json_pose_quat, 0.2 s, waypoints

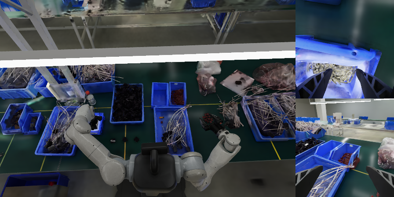R 359 -401 275, 88 37 -28, 39 -92 1, 82. L 428 465 67, 0 0 -100, -99 -12 0, 46. Camera -157 36 1321, 56 -2 -83, -4 -100 -1
{"right": {"position": [0.359, -0.401, 0.275], "rotation": [0.117, -0.783, -0.162, -0.590], "gripper": 0.082}, "left": {"position": [0.428, 0.465, 0.067], "rotation": [0.002, 0.747, -0.665, 0.000], "gripper": 0.046}}

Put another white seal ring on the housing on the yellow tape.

{"left": {"position": [0.429, 0.465, 0.063], "rotation": [0.002, 0.746, -0.665, 0.000]}}
